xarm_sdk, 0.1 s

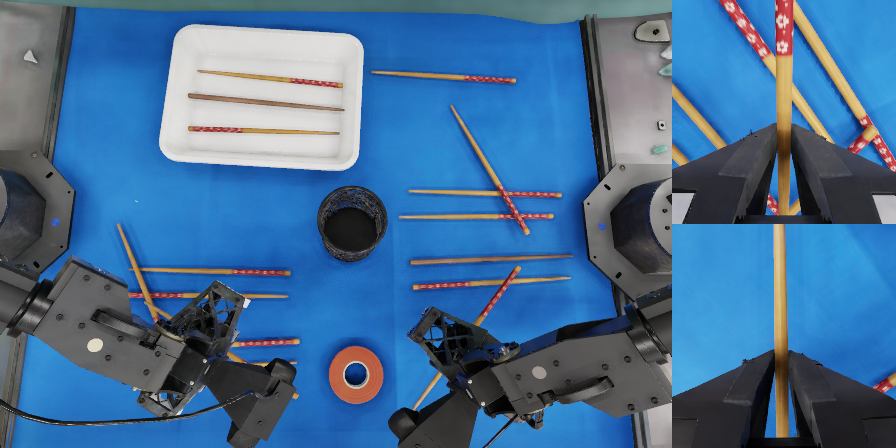R -176 -165 61, 1 -1 -100, 61 79 0, 5. L -165 154 63, 1 2 -100, -87 49 1, 4. Camera -133 2 665, 21 -1 -98, 2 -100 2
right.set_servo_cartesian([-176.0, -165.1, 60.9, 179.8, 0.8, 142.1])
right.set_gripper_position(60)
left.set_servo_cartesian([-165.3, 153.6, 63.1, 179.6, 1.4, -119.6])
left.set_gripper_position(56)

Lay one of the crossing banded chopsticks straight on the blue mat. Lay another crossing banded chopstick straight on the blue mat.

right.set_servo_cartesian([-195.8, -170.9, 71.2, 179.1, -0.5, 131.7])
right.set_gripper_position(0)
left.set_servo_cartesian([-188.1, 153.4, 70.0, 179.4, 0.7, -113.1])
left.set_gripper_position(0)
